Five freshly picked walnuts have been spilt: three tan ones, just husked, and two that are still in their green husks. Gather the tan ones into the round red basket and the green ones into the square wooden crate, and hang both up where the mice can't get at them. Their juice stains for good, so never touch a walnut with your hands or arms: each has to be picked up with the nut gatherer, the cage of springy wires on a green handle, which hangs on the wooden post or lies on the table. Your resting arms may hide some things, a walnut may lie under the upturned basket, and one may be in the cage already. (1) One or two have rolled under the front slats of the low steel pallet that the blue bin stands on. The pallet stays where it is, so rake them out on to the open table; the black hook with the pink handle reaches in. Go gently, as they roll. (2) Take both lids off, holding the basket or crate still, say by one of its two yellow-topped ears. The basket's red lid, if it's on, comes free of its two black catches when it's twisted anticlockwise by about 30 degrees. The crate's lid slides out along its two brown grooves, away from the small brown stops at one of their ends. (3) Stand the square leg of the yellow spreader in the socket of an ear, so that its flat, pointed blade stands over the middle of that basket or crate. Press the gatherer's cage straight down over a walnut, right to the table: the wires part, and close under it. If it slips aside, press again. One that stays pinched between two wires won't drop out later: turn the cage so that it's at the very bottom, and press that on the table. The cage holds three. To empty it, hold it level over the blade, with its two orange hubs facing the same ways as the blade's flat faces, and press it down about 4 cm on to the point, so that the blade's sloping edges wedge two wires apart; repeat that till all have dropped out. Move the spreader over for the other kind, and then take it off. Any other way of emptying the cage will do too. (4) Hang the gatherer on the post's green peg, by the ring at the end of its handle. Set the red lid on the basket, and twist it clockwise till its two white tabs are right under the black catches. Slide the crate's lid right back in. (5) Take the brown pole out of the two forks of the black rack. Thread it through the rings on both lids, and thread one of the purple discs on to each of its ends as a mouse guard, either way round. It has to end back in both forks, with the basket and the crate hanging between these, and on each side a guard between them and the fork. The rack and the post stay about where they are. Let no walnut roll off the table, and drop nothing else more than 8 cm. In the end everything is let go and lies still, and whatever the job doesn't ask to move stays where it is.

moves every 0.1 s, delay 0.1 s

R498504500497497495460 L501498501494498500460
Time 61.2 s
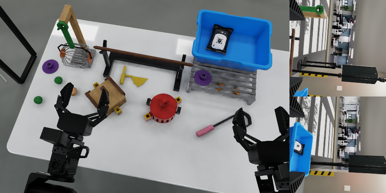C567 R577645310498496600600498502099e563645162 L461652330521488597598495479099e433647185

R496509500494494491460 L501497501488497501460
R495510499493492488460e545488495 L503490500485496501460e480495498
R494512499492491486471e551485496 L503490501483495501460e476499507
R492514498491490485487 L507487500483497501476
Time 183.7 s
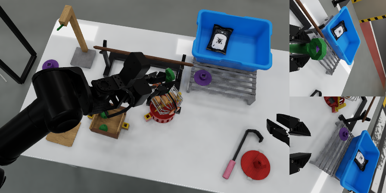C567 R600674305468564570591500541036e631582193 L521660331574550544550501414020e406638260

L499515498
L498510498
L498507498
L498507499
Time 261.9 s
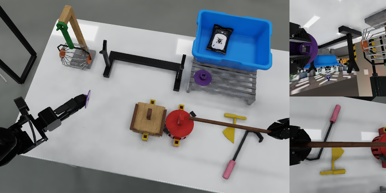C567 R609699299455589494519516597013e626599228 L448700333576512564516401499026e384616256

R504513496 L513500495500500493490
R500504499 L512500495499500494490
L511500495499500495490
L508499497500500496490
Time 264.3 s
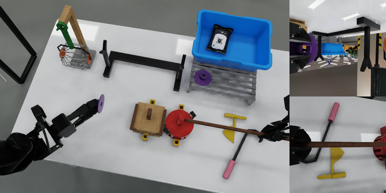C567 R604702299455589492519518596013e624602231 L458699329578500563500400500026e388623256

R485499503
R484500504
R477500505
R471500506
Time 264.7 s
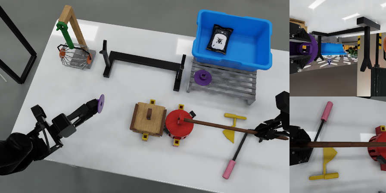C567 R597702300455589492520518596013e624601231 L458699329578500563500400500026e388623256

R471499506
R476499505
R481499504
R489499502
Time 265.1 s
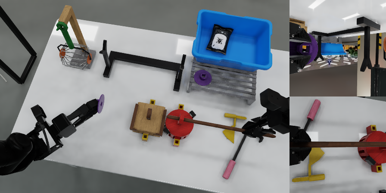C567 R587702302455589492519518596013e623602233 L458699329578500563500400500026e388623256

R491499502
R491500503
R489499503e498505500
R491499502e499505499
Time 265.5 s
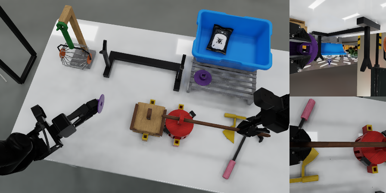C567 R584702303455589492519518596013e623602234 L458699329578500563500400500026e388623256

R491500501
R492500502
R492500502
R494500501
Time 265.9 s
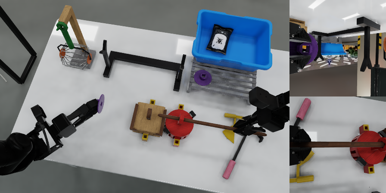C567 R581702303455589492519518596013e622603234 L458699329578500563500400500026e388623256

R497500501
hold
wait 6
R494500503
R488501505500499500490
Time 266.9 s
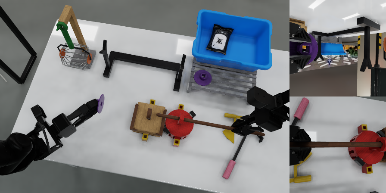C567 R580702304455589492520518596013e622603235 L458699329578500563500400500026e388623256

R484500505
R485499504
R486499504
R485499504
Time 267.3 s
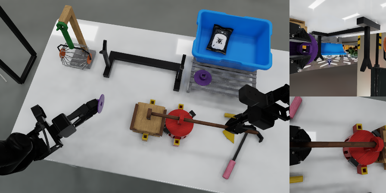C567 R573703305455589492519518597013e620604238 L458699329578500563500400500026e388623256

R477499505
R469498506
R464498507
R464498507
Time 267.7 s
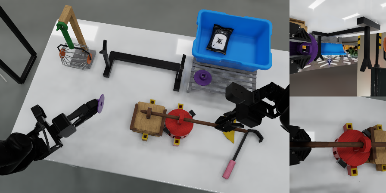C567 R562703307455589492519518596013e617606242 L458699329578500563500400500026e388623256

R477498505
R479498505
R477499505
R474498505e490510508
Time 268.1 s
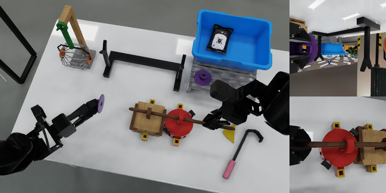C567 R552703309455589492519518597013e614608246 L458699329578500563500400500026e388623256

R487499503e494508503
R488499502
R488499502
R487499502
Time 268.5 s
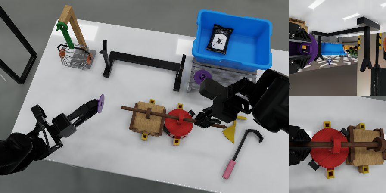C567 R546702310455589492519518597013e611610248 L458699329578500563500400500026e388623256

R490499502
R491499502
R492500501
R493500501
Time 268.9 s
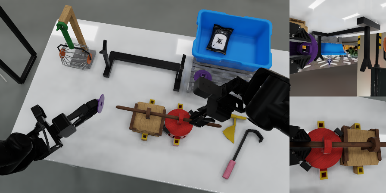C567 R543702311455589492518518597013e609610250 L458699329578500563500400500026e388623256

R492500502
R494499501
R497499500
hold
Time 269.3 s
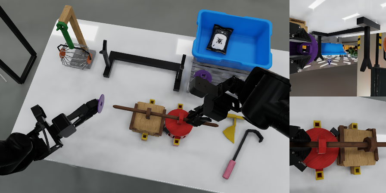C567 R541702311455589492519518597013e608611251 L458699329578500563500400500026e388623256

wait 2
L506499499
L513499497
L518498495
L518498495500500500490
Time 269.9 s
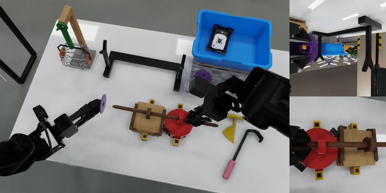C567 R541702311455589492518518597013e608611251 L462699328578500563500400500026e388623256

L517498495
L517499494500500501490
L517499495
L516499496
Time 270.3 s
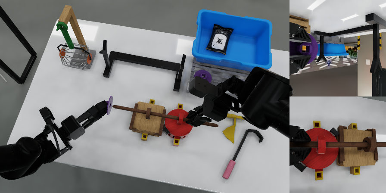C567 R541702311455589492518518597013e608611251 L468699327577501564502400499026e389624256

L516499496
L515500496
L516499496
L516499496
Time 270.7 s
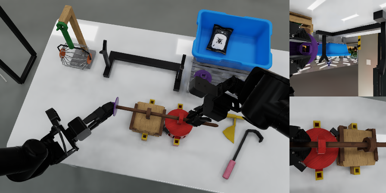C567 R541702311455589492518518597013e608611251 L473699326577501564502400499026e390625256

L519499496
L520500495
L519499495
L511499497
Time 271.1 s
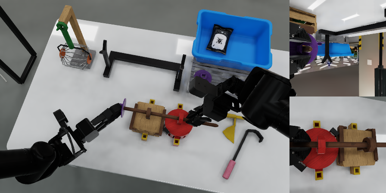C567 R541702311455589492518518597013e608611251 L480699324577501564502400499026e392627256

L509499498e501505495
L509500498e502505495
L509500497
L509499498
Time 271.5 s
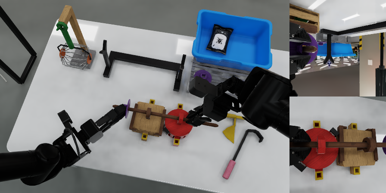C567 R541702311455589492518518597013e608611251 L483699324577501564502400499026e393629256

L509499498
L509499498
L508499498
L505499498
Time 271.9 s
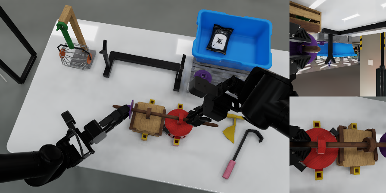C567 R541702311455589492518518597013e608611251 L486699323577501564502400499026e394630256

L503499499
hold
hold
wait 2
R500500500500500500523 L501500499500501500521
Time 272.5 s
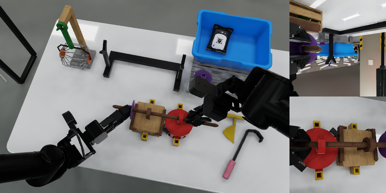C567 R541702311455589492518518597013e608611251 L487699323577501563502400499026e394630256

R500500500500500500523 L500500499500501500521
R500500500500500500520 L500500500500500500518
R500500500500500500508 L499500500500500500508
hold
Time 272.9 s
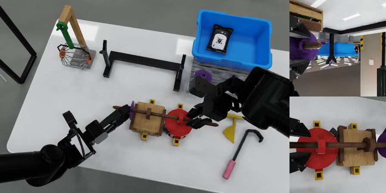C567 R541702311455589492518518597034e608611251 L487699323578501563502400499046e394630256

hold
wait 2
R507487502 L488500491
R514474503 L476500482
R512479504 L482502484
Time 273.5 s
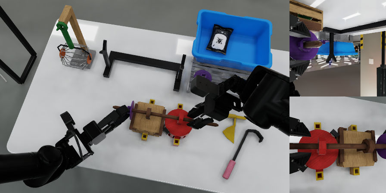C567 R543697312455589491518519597034e610609251 L482699320578501563502400499046e392628255

R511482509501504499511 L486499483500502502490
R514481514501507499511 L483493480503504503490
R516487526504513499508 L491490487505507508493
R514499531505518500500 L507486495507510511500
